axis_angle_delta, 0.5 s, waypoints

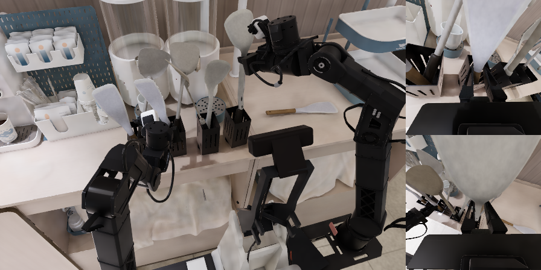R 407 -88 350, 87 27 -41, 32 -95 6, 21. L 405 147 146, 92 -29 -27, -20 -92 34, 20. Camera -203 197 769, 65 -18 -74, -26 -96 0

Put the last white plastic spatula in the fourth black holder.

right position: -0.1 -0.1 0.5; rotation: 0.75 -0.41 -0.52 0.8; gripper: 0.0
left position: 0.0 0.0 -0.3; rotation: 0.65 0.76 0.02 0.3; gripper: 0.0
